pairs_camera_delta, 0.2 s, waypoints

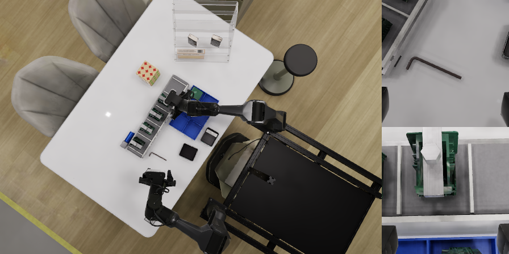R -73 -120 1072, -40 -20 90, 53 -85 4, 69. L -151 214 996, -3 -47 88, 99 12 10, 79. Camera 1187, 0 -5 -100

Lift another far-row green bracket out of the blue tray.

R: position x=+30 y=+17 z=+10 rotation rx=-4.0 ry=+3.4 rz=+0.3 grip=+1 | L: position x=+0 y=+0 z=+0 grip=+1
